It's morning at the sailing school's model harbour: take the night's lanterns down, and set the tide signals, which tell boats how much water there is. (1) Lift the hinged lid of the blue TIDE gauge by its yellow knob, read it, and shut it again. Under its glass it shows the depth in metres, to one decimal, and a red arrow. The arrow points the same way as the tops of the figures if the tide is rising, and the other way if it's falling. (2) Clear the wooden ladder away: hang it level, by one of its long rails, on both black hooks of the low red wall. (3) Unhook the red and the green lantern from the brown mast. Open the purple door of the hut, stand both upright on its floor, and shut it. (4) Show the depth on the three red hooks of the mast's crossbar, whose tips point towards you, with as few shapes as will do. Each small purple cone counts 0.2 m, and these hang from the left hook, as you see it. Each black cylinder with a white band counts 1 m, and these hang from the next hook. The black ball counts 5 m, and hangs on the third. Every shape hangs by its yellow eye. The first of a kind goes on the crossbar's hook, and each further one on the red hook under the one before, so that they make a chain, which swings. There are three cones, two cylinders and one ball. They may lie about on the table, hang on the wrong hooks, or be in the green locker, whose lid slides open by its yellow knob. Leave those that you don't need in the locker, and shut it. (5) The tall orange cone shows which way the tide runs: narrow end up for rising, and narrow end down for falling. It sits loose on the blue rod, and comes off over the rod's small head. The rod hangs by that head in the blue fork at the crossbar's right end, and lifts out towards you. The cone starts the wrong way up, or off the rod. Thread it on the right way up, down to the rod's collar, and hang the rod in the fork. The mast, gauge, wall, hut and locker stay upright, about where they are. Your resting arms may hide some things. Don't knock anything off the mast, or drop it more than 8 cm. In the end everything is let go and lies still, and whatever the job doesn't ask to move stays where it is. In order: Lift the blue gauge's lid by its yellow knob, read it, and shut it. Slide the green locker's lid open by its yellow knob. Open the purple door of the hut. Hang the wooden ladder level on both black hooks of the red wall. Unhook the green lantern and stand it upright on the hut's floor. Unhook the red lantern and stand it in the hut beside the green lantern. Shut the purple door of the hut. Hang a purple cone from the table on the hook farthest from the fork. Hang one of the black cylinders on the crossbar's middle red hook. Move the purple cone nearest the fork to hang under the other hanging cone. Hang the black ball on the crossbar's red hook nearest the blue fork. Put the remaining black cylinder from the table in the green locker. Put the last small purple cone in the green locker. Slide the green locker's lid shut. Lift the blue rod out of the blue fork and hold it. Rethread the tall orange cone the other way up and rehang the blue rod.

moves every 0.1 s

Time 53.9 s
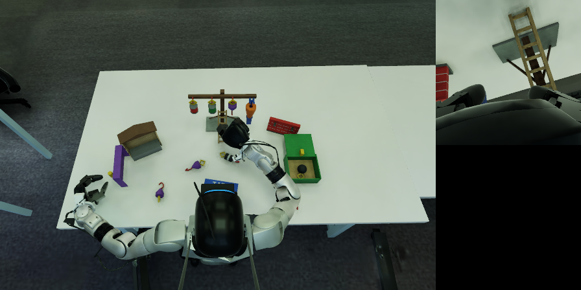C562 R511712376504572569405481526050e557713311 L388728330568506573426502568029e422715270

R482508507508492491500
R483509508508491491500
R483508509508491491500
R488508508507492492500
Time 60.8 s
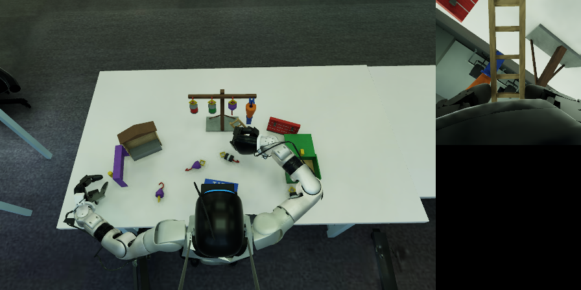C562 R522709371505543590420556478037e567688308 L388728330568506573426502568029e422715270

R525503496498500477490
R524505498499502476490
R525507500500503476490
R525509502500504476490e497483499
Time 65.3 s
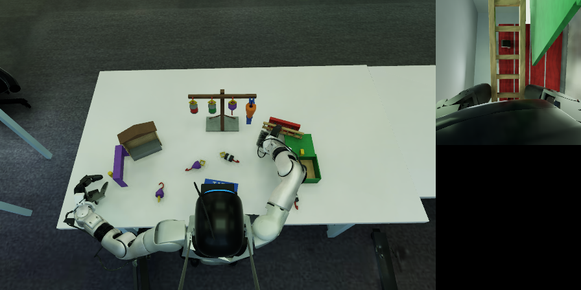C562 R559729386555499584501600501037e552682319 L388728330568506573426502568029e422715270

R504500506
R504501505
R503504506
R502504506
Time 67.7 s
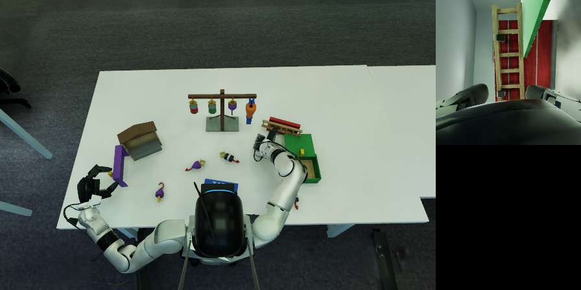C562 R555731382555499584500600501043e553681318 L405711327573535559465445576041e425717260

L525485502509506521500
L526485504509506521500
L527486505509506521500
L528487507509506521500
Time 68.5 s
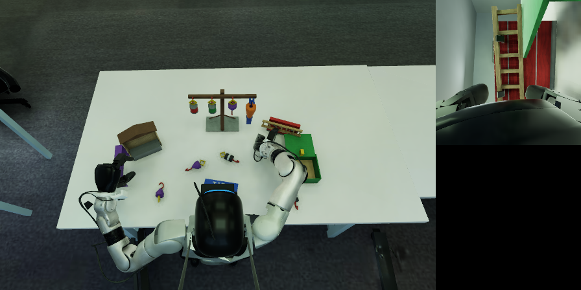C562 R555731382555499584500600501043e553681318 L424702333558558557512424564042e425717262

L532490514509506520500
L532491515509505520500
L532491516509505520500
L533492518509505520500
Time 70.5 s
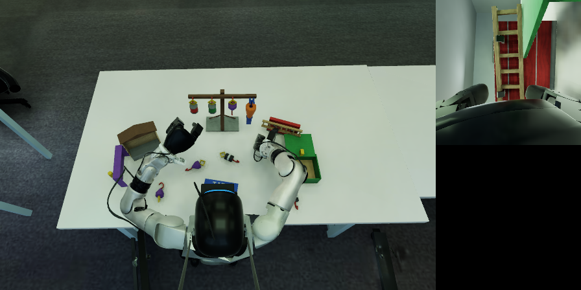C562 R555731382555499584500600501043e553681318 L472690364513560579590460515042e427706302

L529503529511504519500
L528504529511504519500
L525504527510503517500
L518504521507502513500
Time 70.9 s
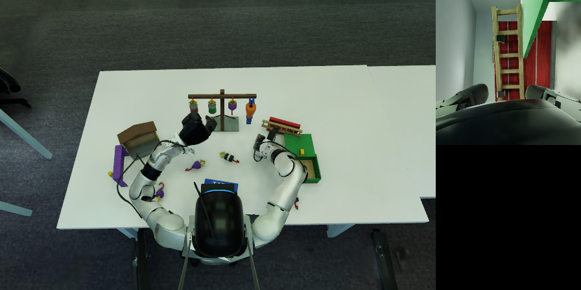C562 R555731382555499584500600501043e553681318 L482691373505553585598480507042e433703311

L515502517506502510500
L514500515506503509500
L514498514506503507500
L511497511505502506500
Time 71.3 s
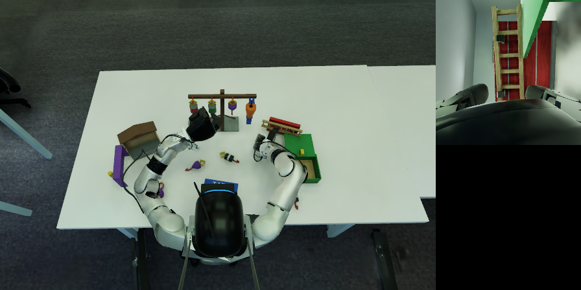C562 R555731382555499584500600501043e553681318 L486693378502548587600491503042e437701315

L509497508504501504500
L509495507504501503500
L509494506504502503500
L510493507504502503500
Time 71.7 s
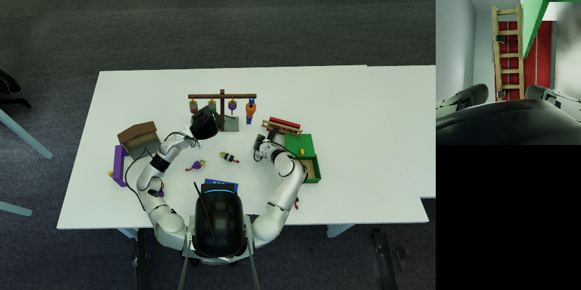C562 R555731382555499584500600501043e553681318 L487694381500546589600497502042e439700317

L509494507504502503500
L509495506504502502500
L507494503503501501500
L506492502
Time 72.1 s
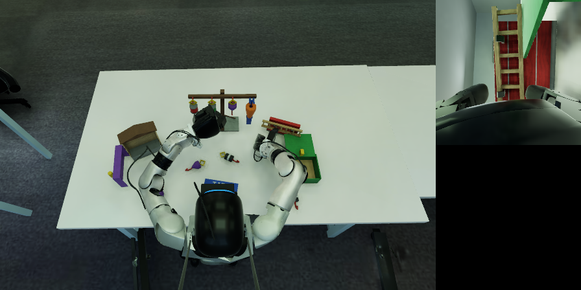C562 R555731382555499584500600501043e553681318 L489695382499545589600501501042e441699318

L505490501
L504491501
L505491500
L505491500502501498500
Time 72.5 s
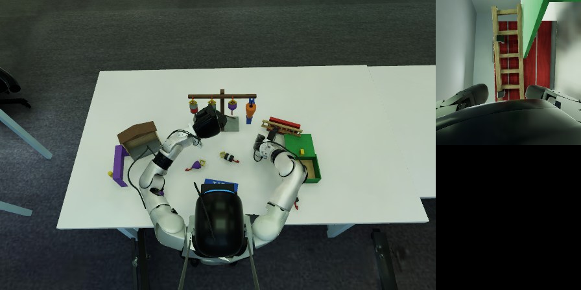C562 R555731382555499584500600501043e553681318 L490694382499544590600501500042e441699318

L502492500
L501495501
L501496500
L500498500
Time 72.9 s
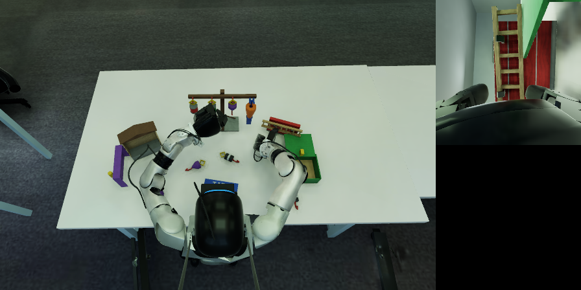C562 R555731382555499584500600501043e553681318 L490693382500543590600500500042e442699318

hold
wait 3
L502504507500500500507
L503508513500500500507
L501509515499499501506
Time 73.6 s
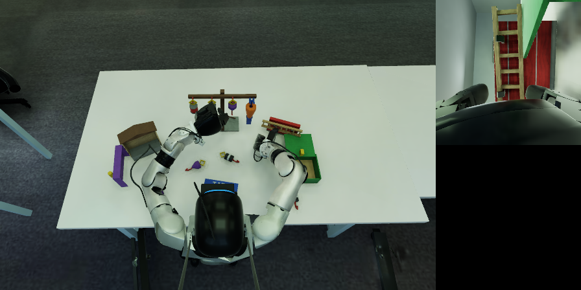C562 R555731382555499584500600501043e553681318 L491694385501543590600499499043e444699319

L500510513499499501506
L500508512500499501505
L500507511500500501505
L499505508500500501505e502493502
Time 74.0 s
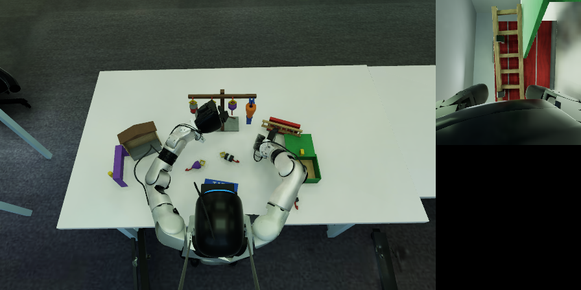C562 R555731382555499584500600501043e553681318 L491695389500543590600500500044e446698320

L500505506499500501505e501492502
L501507505498500500505
L500506504498500500471
L501504502499500500471
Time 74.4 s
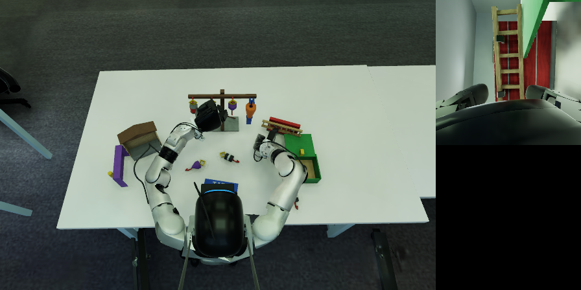C562 R555731382555499584500600501043e553681318 L490697390500543590600501500034e447696321

L501502500500500500478
L501501500500500500490
L501501500499500500492
L501502500499500500493
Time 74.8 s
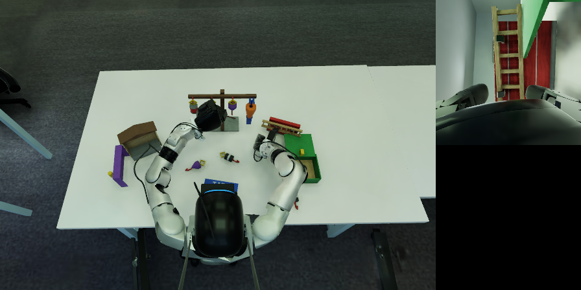C562 R555731382555499584500600501043e553681318 L490697390500543590600500500027e447696321

L501502500499500500493
L501498499
L501495499
L501496499
L500497499
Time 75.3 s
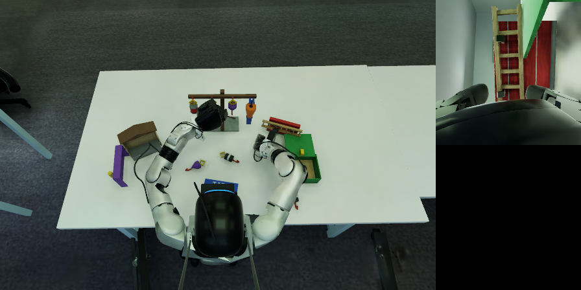C562 R555731382555499584500600501043e553681318 L491696390500544590600501500027e447696321

L499498500
L500498500
L499498500
L499498500
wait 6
L500498498
L499496495
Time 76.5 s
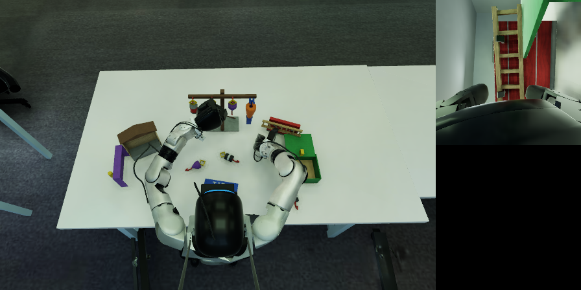C562 R555731382555499584500600501043e553681318 L490695390500543590600500500027e446696321

L500495493
L501496493
L500499489
L499501484
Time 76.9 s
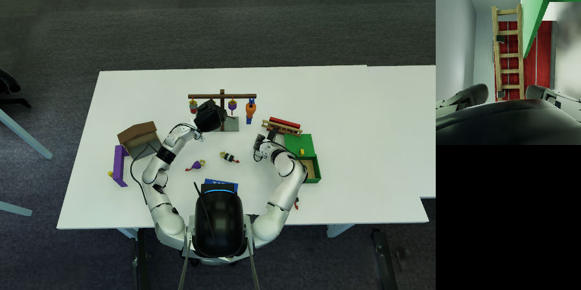C562 R555731382555499584500600501043e553681318 L490693388499543590600501500027e445695320

L490505482499498499490
L481507484499496498490
L473510485500493498490
L470511485502492497490
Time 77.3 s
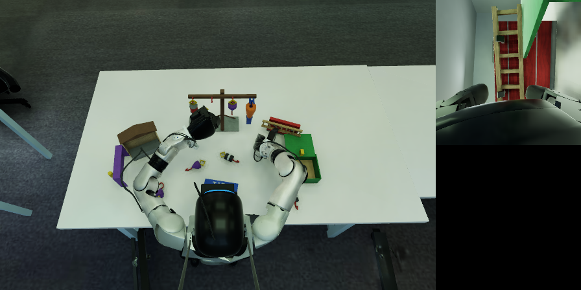C562 R555731382555499584500600501043e553681318 L482697381494544589600500507027e436699314

L471510485502492497490
L471510486503491497490
L470511486503490497490
L467513487504489497490
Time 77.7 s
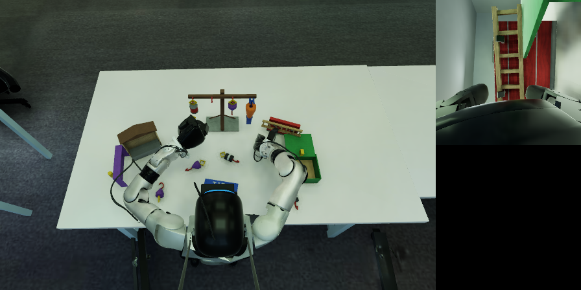C562 R555731382555499584500600501043e553681318 L471703376484544588598497519027e429703306

L477507491504492498490
L477507491504491498490
L472511490503489498490
L465516487503487497490
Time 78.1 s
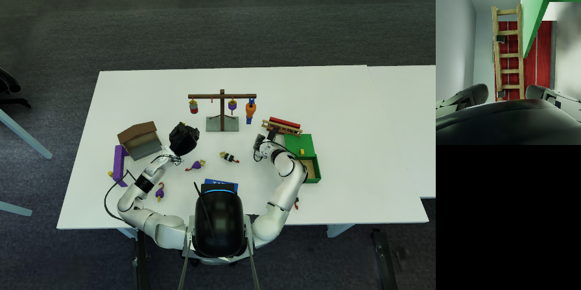C562 R555731382555499583500600501043e553681318 L461708372475543587595495530027e424706299

L475509491503491498490
L476508490502490498490
L472510488501488499490
L465516485500486499490
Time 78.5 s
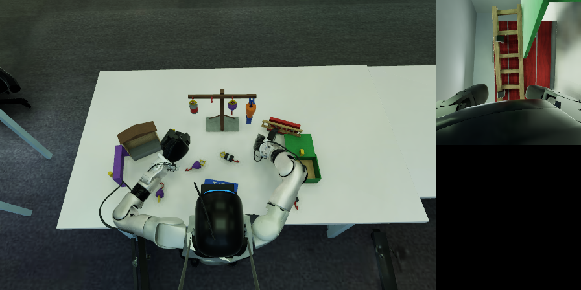C562 R555731382555499583500600501043e553681318 L451713368465543583590493542027e421707292

L475510489501490499490
L475509489500490499490
L472511487499488500490e494492485
L465516484497486500490e493491482
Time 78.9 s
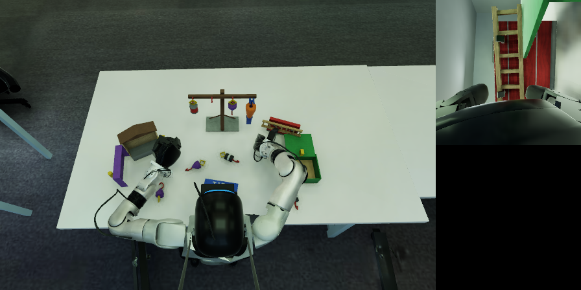C562 R555731382555499583500600501043e553681318 L441716364454544577584493554027e419706286

L476512488498490499490
L476515487496490499490
L472514486497488501490
L465518483495486501490
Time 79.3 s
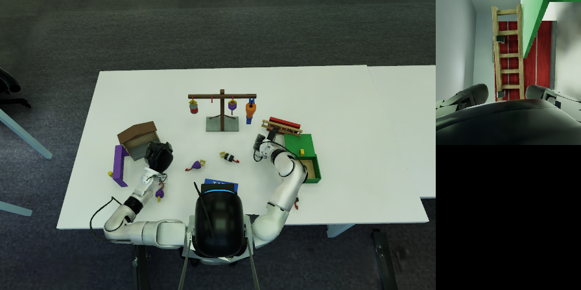C562 R555731382555499583500600501043e553681318 L432722359445548568576495565027e418704282

L476511489497490501490
L476511491498490502490
L476514492499490502490
L473516490498489503490
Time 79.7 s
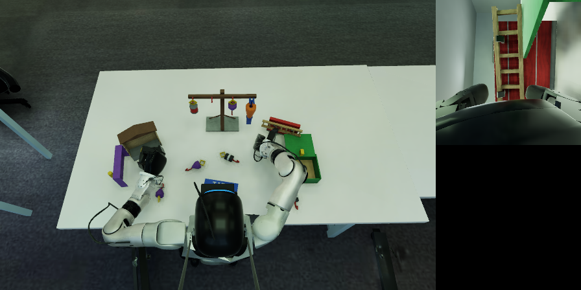C562 R555731382555499583500600501043e553681318 L424725356437549560568497574027e418704279

L478514491498491503490
L483511493498494503490
L486511495499495503490
L488511495499496503490
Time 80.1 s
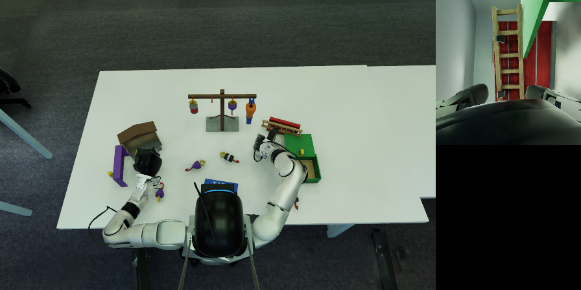C562 R555731382555499583500600501043e553681318 L419728354432548555562498578027e418705278

L490511495500496503490
L491510495500497503490
L491510496499497503490
L491510496499497503490
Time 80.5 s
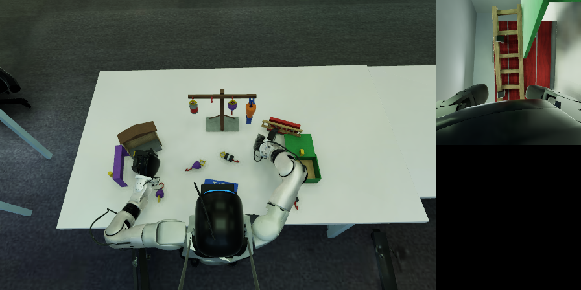C562 R555731382555499583500600501043e553681318 L417730354429547553559498581027e418706278

L491510496499497503490
L494507496499498502490e500498502
L496505496e499496502
L498505496
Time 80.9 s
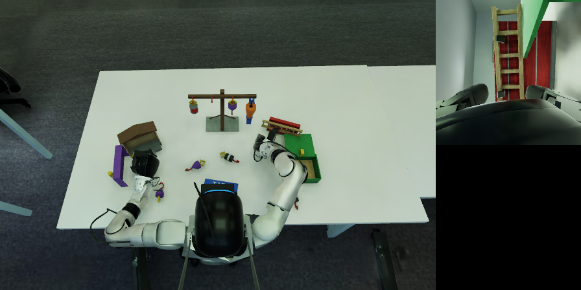C562 R555731382555499583500600501043e553681318 L415731354428546552558499581027e418706279

L498507495
L497504496
L497504496
L498503497
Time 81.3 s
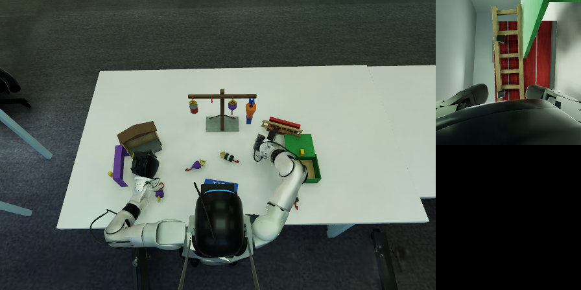C562 R555731382555499583500600501043e553681318 L415732353428546551558500582027e418706279

L499502498
L499502499
hold
hold
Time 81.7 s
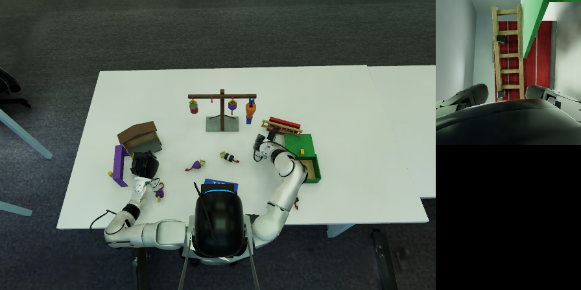C562 R555731382555499583500600501043e553681318 L415732353427546550557500582027e419706279

hold
hold
L497501507
L494502513
L492504518
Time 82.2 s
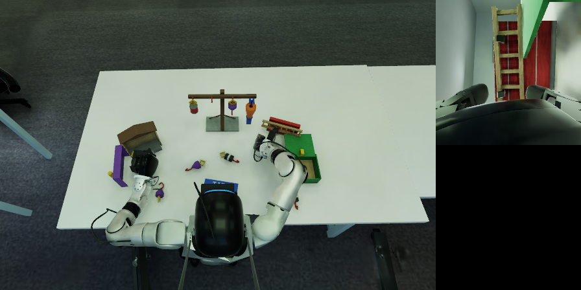C562 R555731382555499583500600501043e553681318 L414732356427545552558500582027e419708281

L490506518
L490505517
L491504515
L494504510
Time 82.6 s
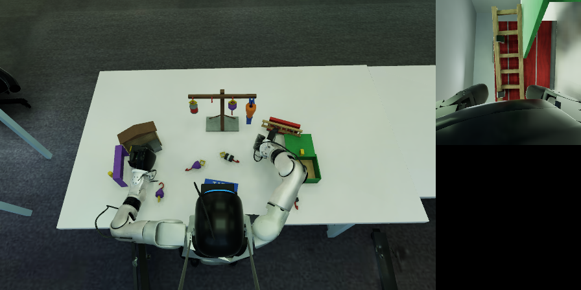C562 R555731382555499583500600501044e553681318 L411733361427545551557500582027e420710285

L495503508
L496502508
L497502509
L497502508
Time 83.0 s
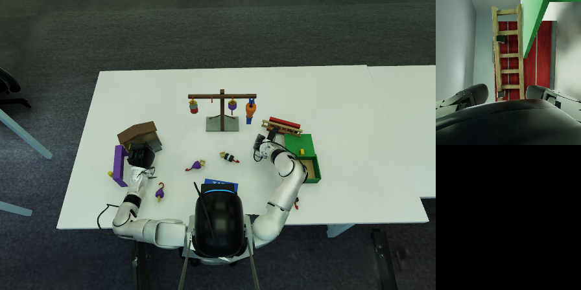C562 R555731382555499583500600501044e553681318 L409734364427545551557501582027e421711287

L498504505
L500506503
L501506502
L501502502
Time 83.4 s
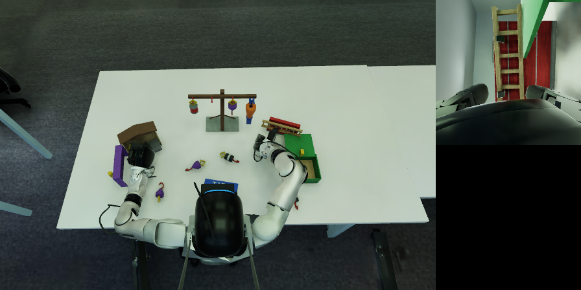C562 R555731382555499583500600501044e553681318 L408735365427546551557501582027e422712288

L501502501
L502502501
L502502501
L502502501
L502502501
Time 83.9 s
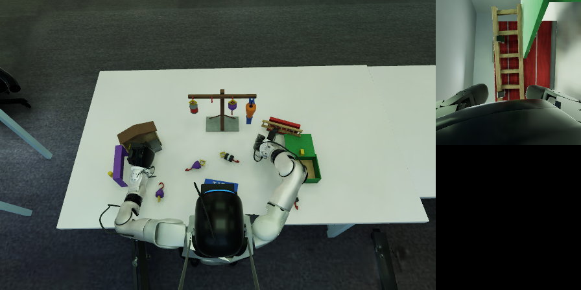C562 R555731382555499583500600501044e553681318 L408735365427546551557500582027e422712288

L501502501
hold
hold
hold
hold
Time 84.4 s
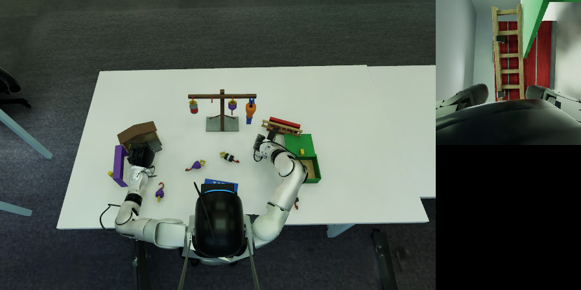C562 R555731382555499583500600501044e553681318 L409735365427546551557500582027e422712288

L501501499499500499517
L501501499499500499517
L501501499499500499512
L498495501502500500509
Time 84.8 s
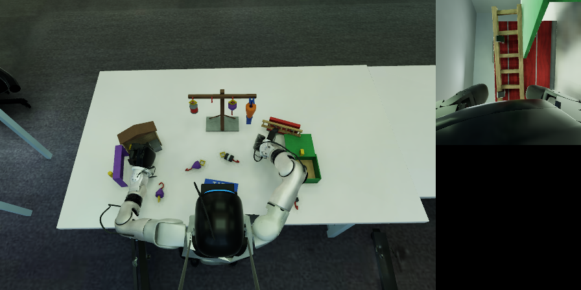C562 R555731382555499583500600501044e553681318 L409737365428548550558502582032e422712288

L498494501502500501507
L498495501502500501506
L498496501502499501505
L499497501501500500505
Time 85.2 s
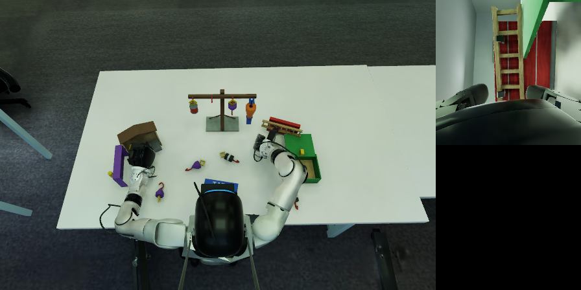C562 R555731382555499583500600501044e553681318 L409736365428547551557501582034e422712288

L501497499500500500505
L504497497500500500505
L509495494500500500505
L512494492500500500505
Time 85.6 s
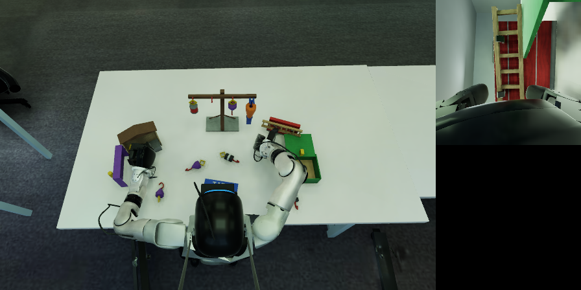C562 R555731382555499583500600501044e553681318 L410735364427547550557501582034e422711287

L516490490500501501505
L519489488500501500505
L528485492502506500512
L535481498504511499511
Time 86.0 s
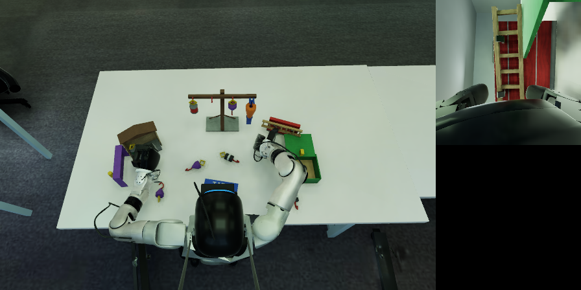C562 R555731382555499583500600501044e553681318 L417730361429547553560500580037e420708285

L543475504505517500510
L548471508504520500508
L553468512503523501507
L554468514501523501506
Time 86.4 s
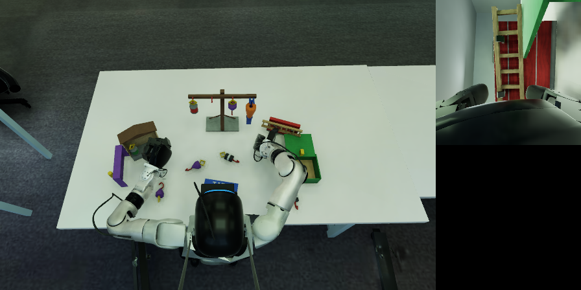C562 R555731382555499583500600501044e553681318 L433719365443542571577496564041e419704287

L552469514499523501505
L551469514498523501505
L550469514498522501505
L549470514497522501505
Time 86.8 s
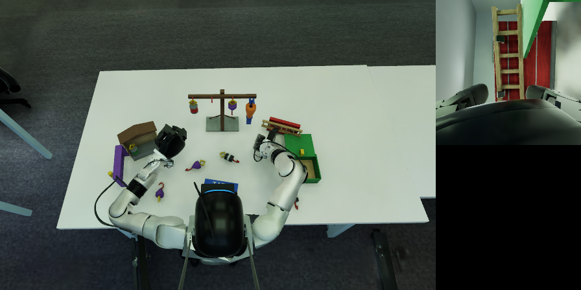C562 R555731382555499583500600501044e553681318 L451704371464540585591496540041e421700295

L546473515496522501505
L543477516495522501505
L533486515496518501500
L522495512496513502500
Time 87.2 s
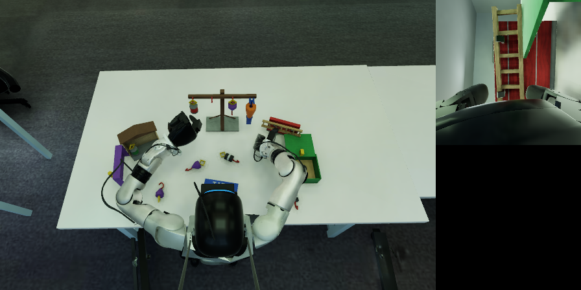C562 R555731382555499583500600501044e553681318 L465695376485540590598498518041e426697304

L514499510497509501500
L512498508498507501500
L510498506499506501500
L509499505499505501500
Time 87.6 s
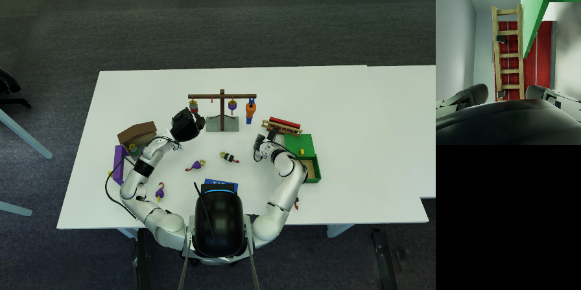C562 R555731382555499583500600501044e553681318 L470694380493542590600499508041e429695308

L508499505499505501500
L508499505500505501500
L508498505500505501500
L508499505500505501500
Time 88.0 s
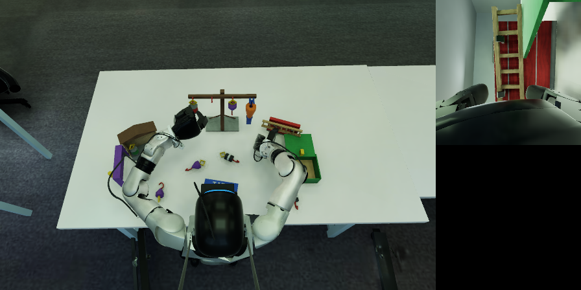C562 R555731382555499583500600501044e553681318 L472693381498542591600500502041e431695310

L506499504500503500500
L504500502
L503500501
L503499500
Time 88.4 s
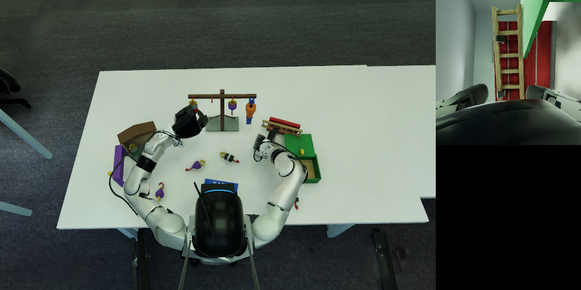C562 R555731382555499583500600501044e553681318 L472693382499542591600500501041e431695311

L503499500
L503499500
L502499500
hold
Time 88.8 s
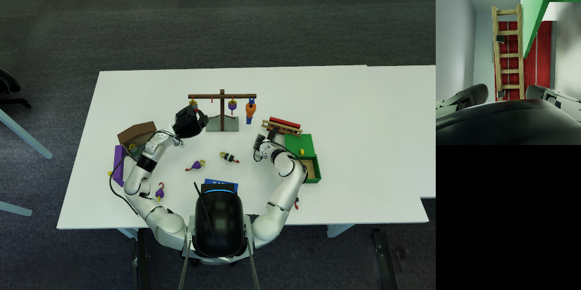C562 R555731382555499583500600501044e553681318 L473693382499542591600500501041e432695311

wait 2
L501504508499500501507
L501507515499500501507
L499507516499500500507
L496508514499499500506
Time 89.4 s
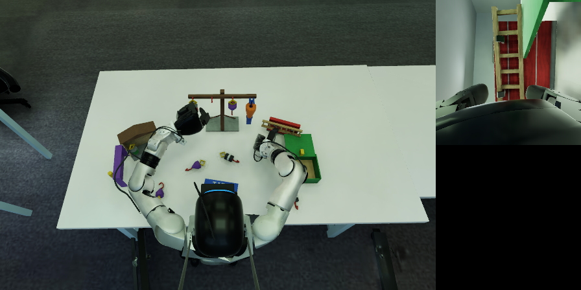C562 R555731382555499583500600501044e553681318 L474695386500543590600500500043e435695314

L497506512500499500505
L498505511501499500505
L498502507501499500505
L499502506501500500505
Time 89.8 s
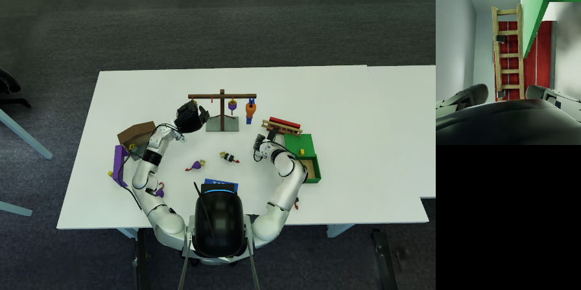C562 R555731382555499583500600501044e553681318 L473697389500543590600500500044e437695316

L500501506500500500505
L500501504500500500471
L499500502500500501471
L500500500500500501479
